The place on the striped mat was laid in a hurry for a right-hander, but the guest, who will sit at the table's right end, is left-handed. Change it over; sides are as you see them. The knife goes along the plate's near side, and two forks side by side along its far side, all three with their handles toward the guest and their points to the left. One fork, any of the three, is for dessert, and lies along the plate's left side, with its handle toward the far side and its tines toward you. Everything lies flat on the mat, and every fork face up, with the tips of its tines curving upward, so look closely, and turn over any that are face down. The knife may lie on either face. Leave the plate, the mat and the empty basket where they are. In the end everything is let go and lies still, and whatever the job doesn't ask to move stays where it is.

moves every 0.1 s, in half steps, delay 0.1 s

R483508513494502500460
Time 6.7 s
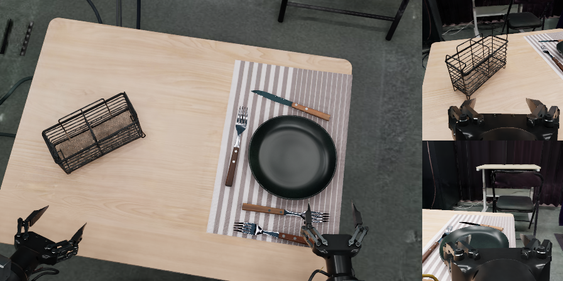C571 R562785317500531595600500500088e563757156 L426785309534560572591498459088e404735164

R465514524488502503460
R446510536482504505460
R444512541476506503472e497556576
R453498532486504505484e517538561
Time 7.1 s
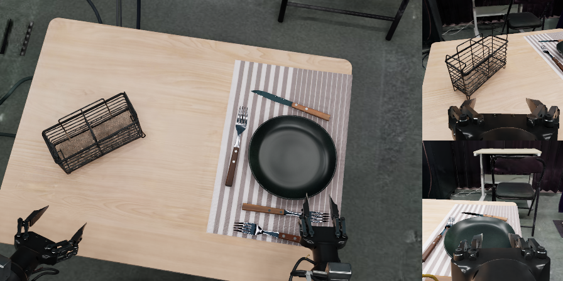C571 R553790323503546589600502495035e563765167 L426785309534560572591498459088e404735164

R457500530484504503493
R451516532472506503500
R440506543470506507500e701502707
R450524536460506500500e683484738
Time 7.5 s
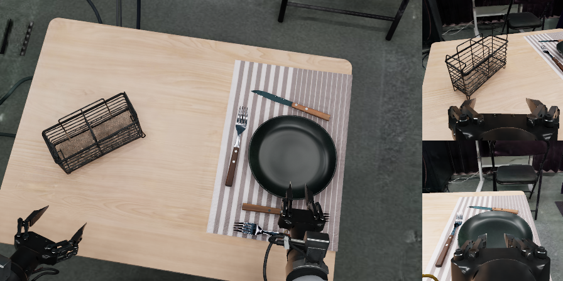C571 R545790329504557582599507491031e572770187 L426785309534560572591498459088e404735164

R448528536454508500500e609484743
R452528536452508498500e546488728
R450522540456508498500e495490700
R452514546462508500500e575380751
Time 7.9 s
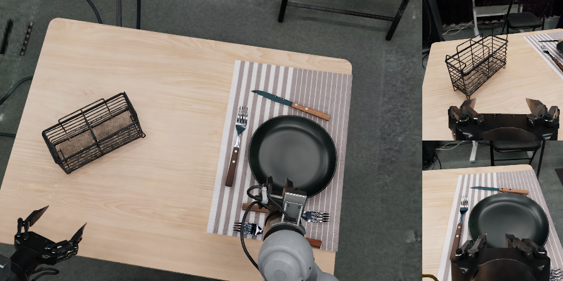C571 R535797334506579561598505483031e590763227 L426785309534560572591498459088e404735164

R452514546468508503500
R484516547466510496500e554314712
R476518553468510495500e485380649
R468518551476508499500
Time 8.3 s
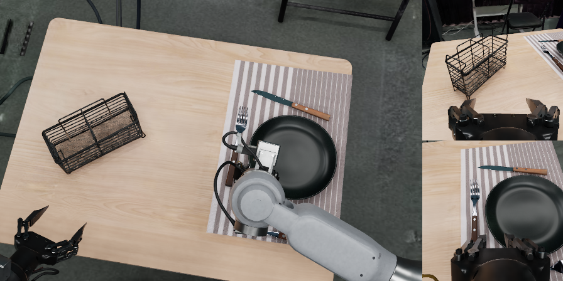C571 R522801343505593537597504476031e595740266 L426785309534560572591498459088e404735164

R476518535482506501500
R485522523488506499500e474466545
R487522521492504498500e482460541
R489520519494502498500
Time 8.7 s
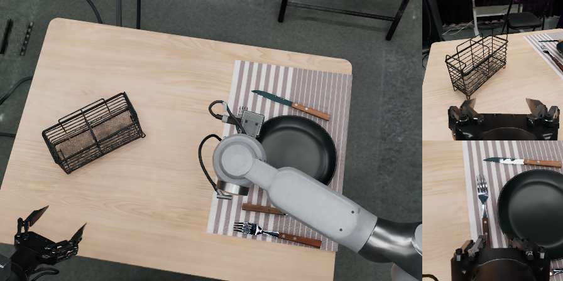C571 R517805346506596529596502473031e589734276 L426785309534560572591498459088e404735164

R493518514496502500500
R492516510496502500500e491470522
R492512508e493458526
R499508512498502498500
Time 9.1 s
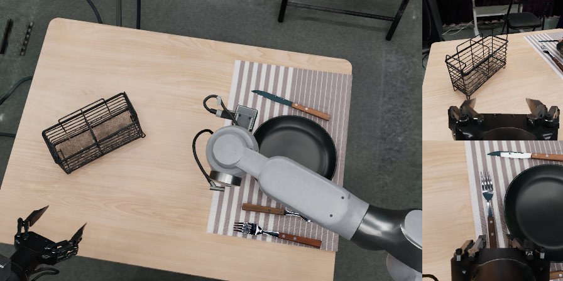C571 R515808348506596526596502472031e586730281 L426785309534560572591498459088e404735164

R496510508
R494510508496500500500e491468520
R494508506e493458522
R505500512
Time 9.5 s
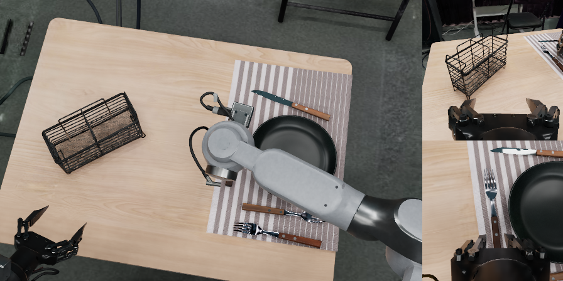C571 R514810349505597523596502472031e585725284 L426785309534560572591498459088e404735164

R504500504
hold
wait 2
R500506500500496500500
R500512500500492500500
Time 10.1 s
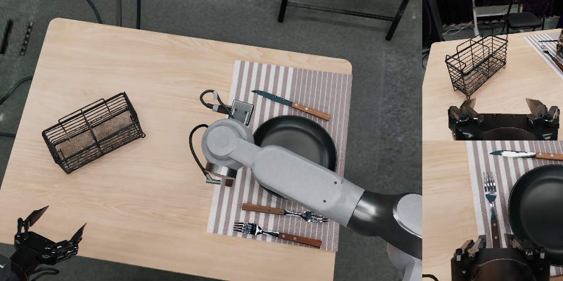C571 R514811350505597524596502473031e585723285 L426785309534560572591498459088e404735164

R502514498500492500500
R504514498500494500500e504476508
R504518496498494500500e502472510
R508510502
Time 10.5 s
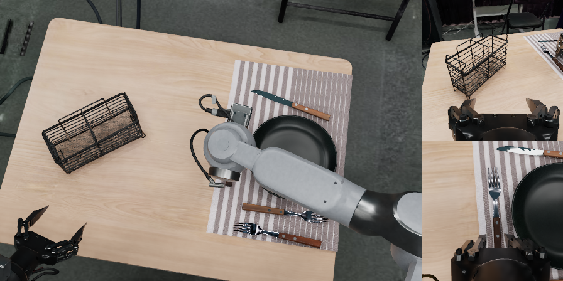C571 R513814349503597524598502478031e585721285 L426785309534560572591498459088e404735164

R504512502500496498500
R502514500
R502514498
R502516498e498492504
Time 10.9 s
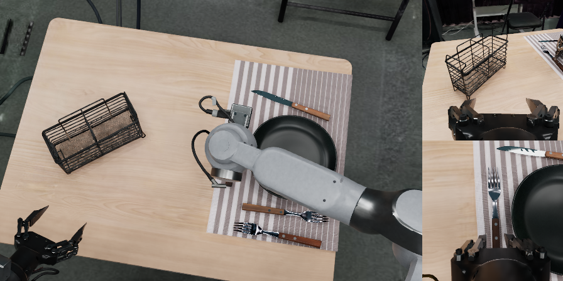C571 R514815350504597524598501480031e585720286 L426785309534560572591498459088e404735164

R500518498e496492504
R502514502
R502512502
R502514500
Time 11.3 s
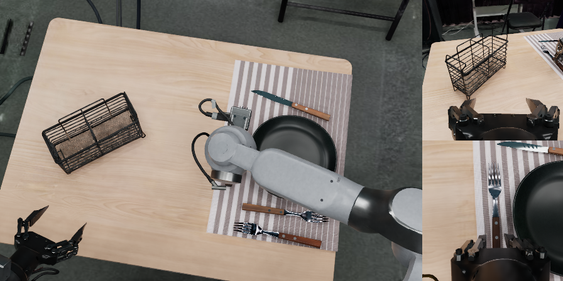C571 R514818350504597524598501480031e584719287 L426785309534560572591498459088e404735164

R500516498
R500516498
R502514498
R502514498
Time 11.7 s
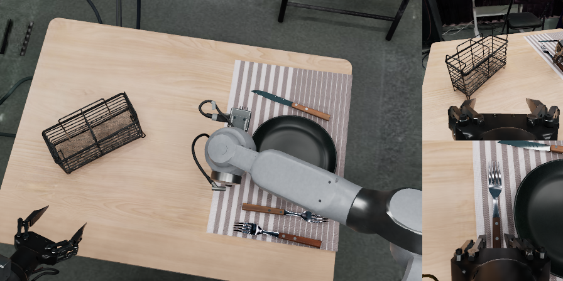C571 R514821350504597524598501480031e584720287 L426785309534560572591498459088e404735164

R500514498
R500500500
R500500500
hold
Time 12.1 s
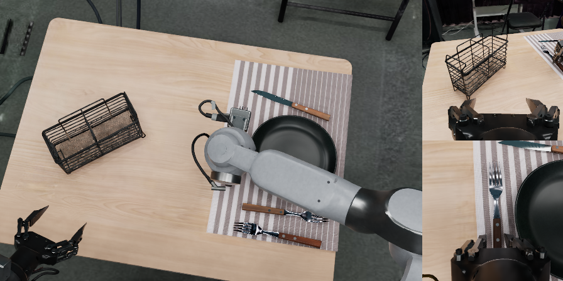C571 R514821350503597524598502480030e583720287 L426785309534560572591498459088e404735164

hold
hold
hold
R504500496502500500471
R506500492502500500471
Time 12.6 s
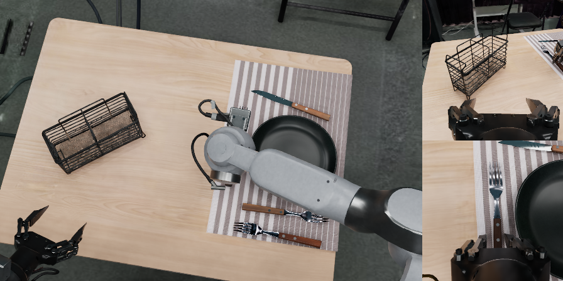C571 R514820350504597524598501480019e583720287 L426785309534560572591498459088e404735164

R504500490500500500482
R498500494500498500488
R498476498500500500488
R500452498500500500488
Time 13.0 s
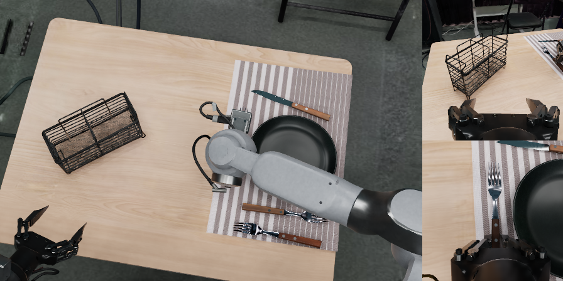C571 R514820348504597524598501480014e585719286 L426785309534560572591498459088e404735164

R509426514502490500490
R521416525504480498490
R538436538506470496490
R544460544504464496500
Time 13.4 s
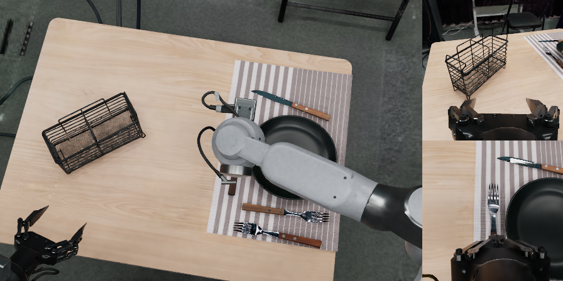C571 R518806353502597526600500494000e589712286 L426785309534560572591498459088e404735164

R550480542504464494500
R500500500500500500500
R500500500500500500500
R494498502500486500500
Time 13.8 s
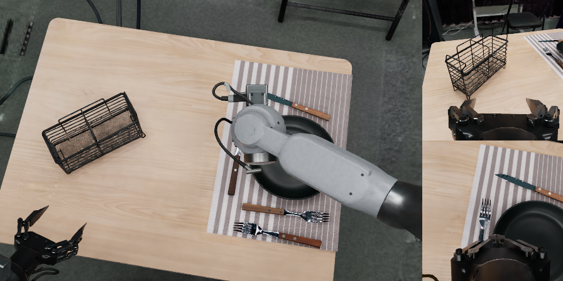C571 R520804356499596526600499507000e593708285 L426785309534560572591498459088e404735164

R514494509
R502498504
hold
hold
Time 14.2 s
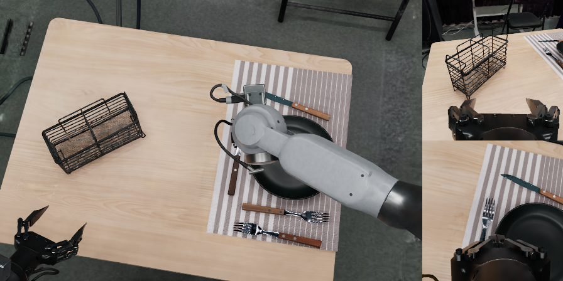C571 R523804357500596527600498508000e592709285 L426785309534560572591498459088e404735164

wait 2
R491506486500510502529
R481512473498520502529
R472518461496524504523
R472516465496526504507
R485512477498518502500e488500507
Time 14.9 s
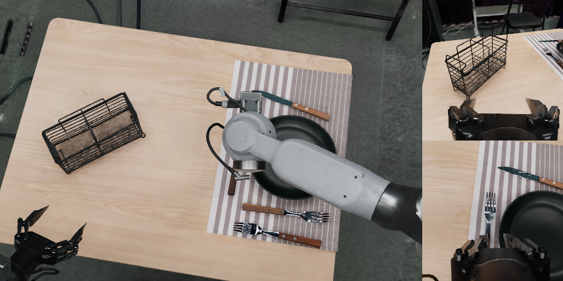C571 R520806352503597526600499490029e591711285 L426785309534560572591498459088e404735164

R483510483498508502500e492498506
R489510484500506500500
R487510485500508502500
R487512481498506502500
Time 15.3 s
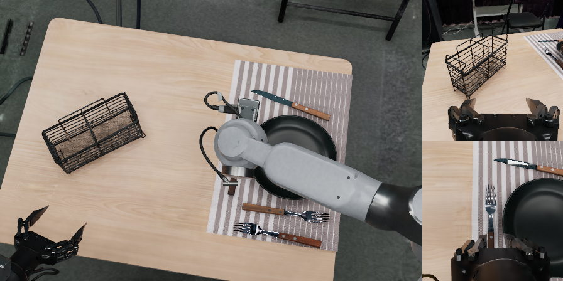C571 R517808350504597526599501484029e589712286 L426785309534560572591498459088e404735164

R489510484
R489510484498504502500
R491510484498506502500
R491508486
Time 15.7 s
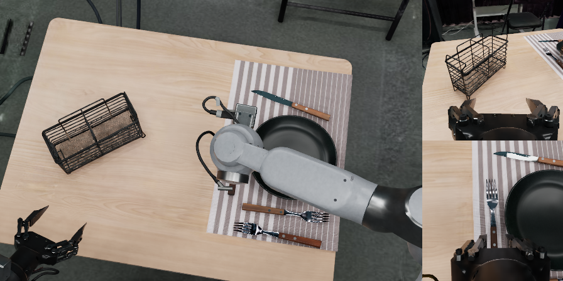C571 R516810347504597525598501481029e588713286 L426785309534560572591498459088e404735164

R492504492e494496504
R496502494e496494504
hold
hold
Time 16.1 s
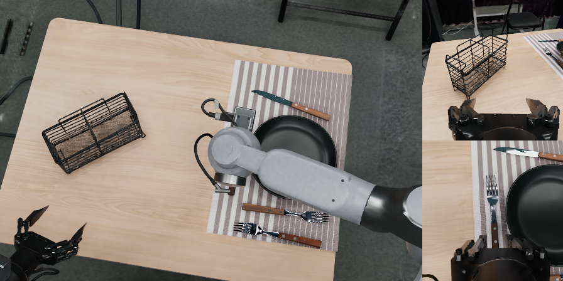C571 R515810346504597524598501480029e588713287 L426785309534560572591498459088e404735164

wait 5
R500506496500500498500
R498510494500500496500
R496512490500498494500
R498512492
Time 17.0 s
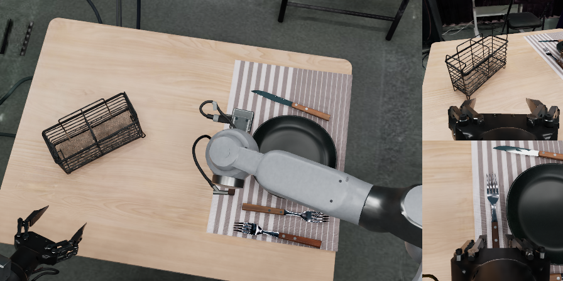C571 R515811345506597524598499481029e587713287 L426785309534560572591498459088e404735164

R500514494
R500516494498498498500
R500516494
R500516496
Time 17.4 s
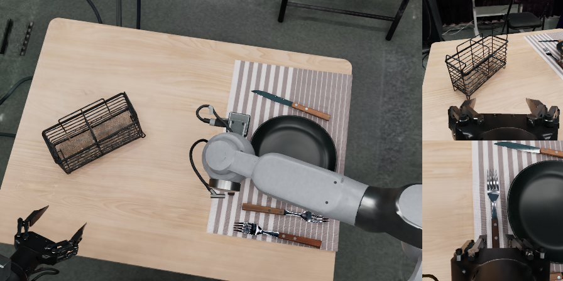C571 R515814344506597524598498482029e586714287 L426785309534560572591498459088e404735164

R500518498
R500518498e492500504
R500518498e492500504
R502514502
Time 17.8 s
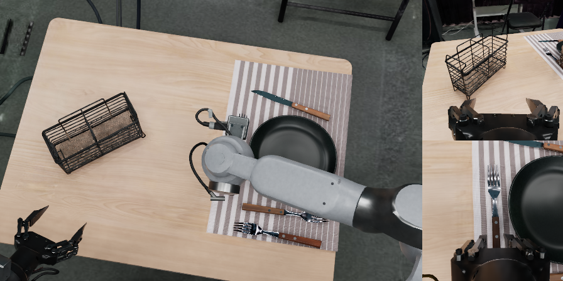C571 R514817344506597523598498482029e585715288 L426785309534560572591498459088e404735164

R502512502
R502514500
R500514498
R500514500
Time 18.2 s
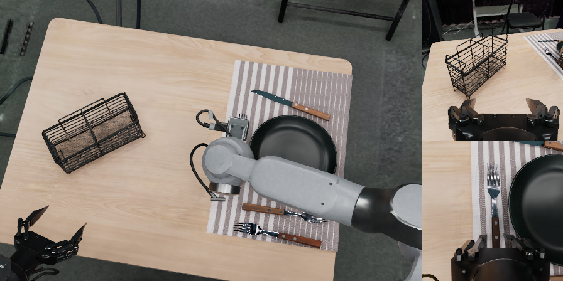C571 R515818344506597524598498482029e585715288 L426785309534560572591498459088e404735164

R500514500
R500514498
R500514498
R500514500
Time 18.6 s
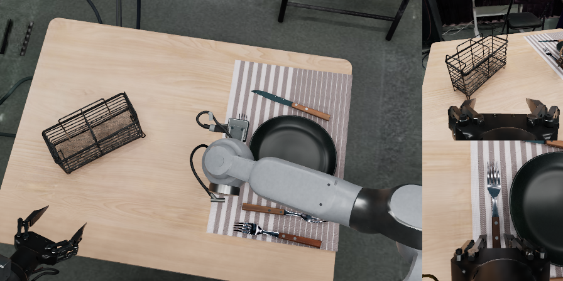C571 R515820344506597524598498482029e584716288 L426785309534560572591498459088e404735164

R500514500
R500500500
R500500500
hold
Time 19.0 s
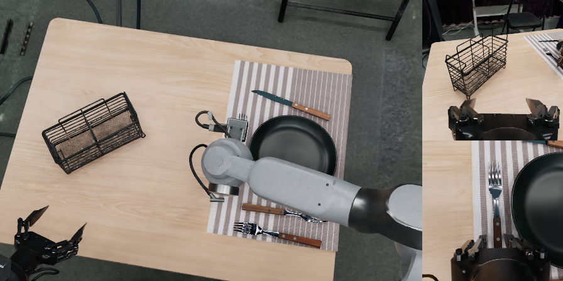C571 R514820345506597524598498482029e584716288 L426785309534560572591498459088e404735164

hold
hold
hold
R500502500500500500471
R500502500502500500471
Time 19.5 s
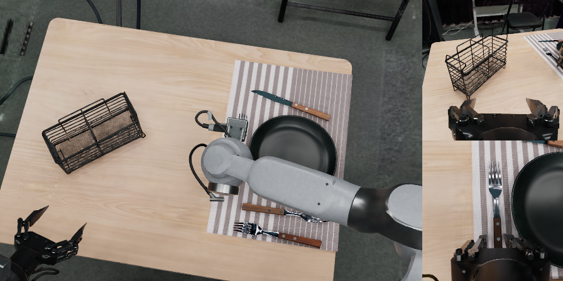C571 R514821345506597524598498482016e584716288 L426785309534560572591498459088e404735164

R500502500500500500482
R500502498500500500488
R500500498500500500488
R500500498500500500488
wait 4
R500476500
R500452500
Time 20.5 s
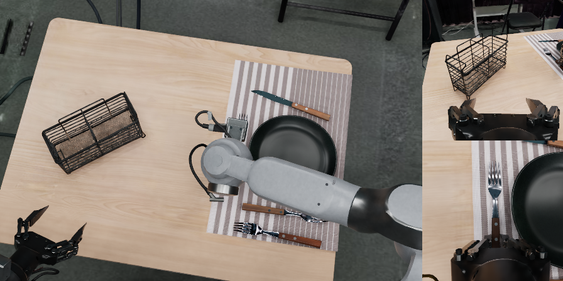C571 R515820344507597523598497482014e585715288 L426785309534560572591498459088e404735164

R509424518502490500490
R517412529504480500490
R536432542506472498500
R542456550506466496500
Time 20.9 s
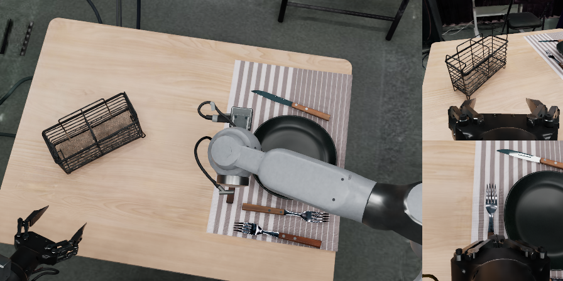C571 R518806348504597525600497495000e589708287 L426785309534560572591498459088e404735164

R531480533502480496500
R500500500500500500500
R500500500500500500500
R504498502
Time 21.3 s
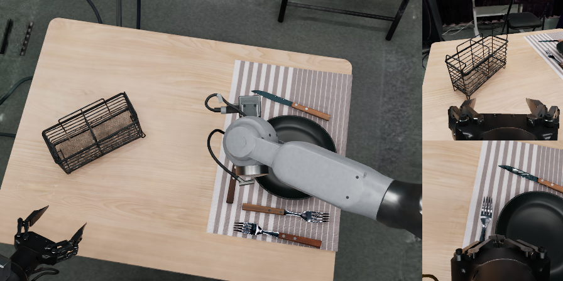C571 R521805350503597526600496504000e592705286 L426785309534560572591498459088e404735164

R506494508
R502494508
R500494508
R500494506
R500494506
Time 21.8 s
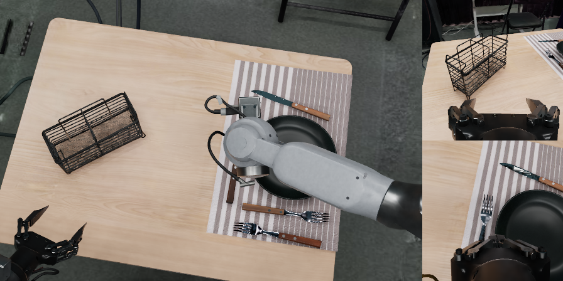C571 R522805351503596526600495504000e592705286 L426785309534560572591498459088e404735164

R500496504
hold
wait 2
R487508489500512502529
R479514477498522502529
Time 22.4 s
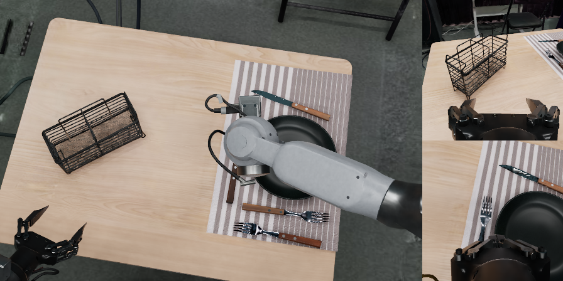C571 R522804352504596527600496500006e591705286 L426785309534560572591498459088e404735164

R479516473496516502524
R483516479498512502507
R487516481500510500500
R483516479498508500500
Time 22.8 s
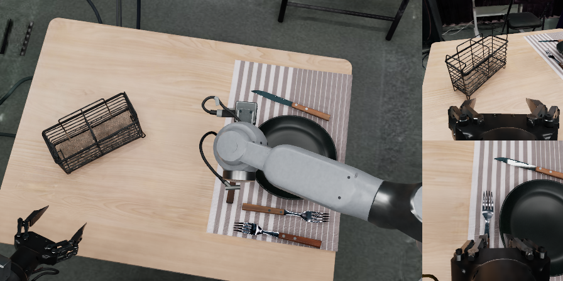C571 R518807348506596526599497489029e589708287 L426785309534560572591498459088e404735164

R487512483498506502500
R491512486498506502500
R491512486498506500500
R489512484498506500500
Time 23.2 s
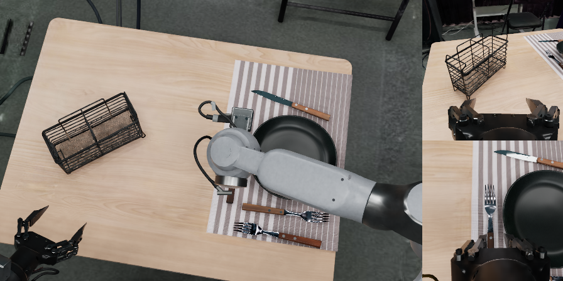C571 R516809345507597524599497485029e588710287 L426785309534560572591498459088e404735164

R489510486498506502500
R496508490
R498504494
R500502496
